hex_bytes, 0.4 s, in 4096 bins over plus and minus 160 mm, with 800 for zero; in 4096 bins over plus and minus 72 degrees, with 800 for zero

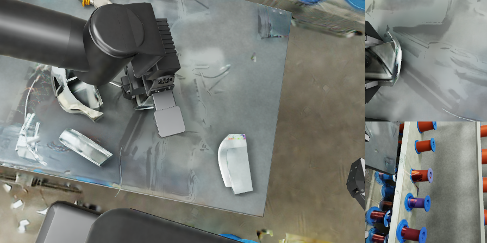R 431 615 91, 3 26 96, 100 1 -3, 107. L 48 825 245, -3 100 0, -96 -3 -28, 46. Camera 853, 15 97 21, 99 -15 0

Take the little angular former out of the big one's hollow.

8008008008008008000007E97E784F800800800BC9
